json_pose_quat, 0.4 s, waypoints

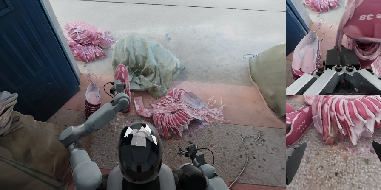R 303 -339 282, 79 21 -57, 27 -96 2, 92. L 672 163 557, 79 26 -56, 17 -96 -21, 4. Camera -105 5 1588, 55 -4 -83, -6 -100 1
{"right": {"position": [0.303, -0.339, 0.282], "rotation": [0.053, -0.877, -0.127, -0.460], "gripper": 0.092}, "left": {"position": [0.672, 0.163, 0.557], "rotation": [0.132, -0.882, -0.028, -0.452], "gripper": 0.004}}

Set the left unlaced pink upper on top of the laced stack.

{"left": {"position": [0.722, 0.147, 0.549], "rotation": [0.148, -0.887, -0.046, -0.436], "gripper": 0.000}}
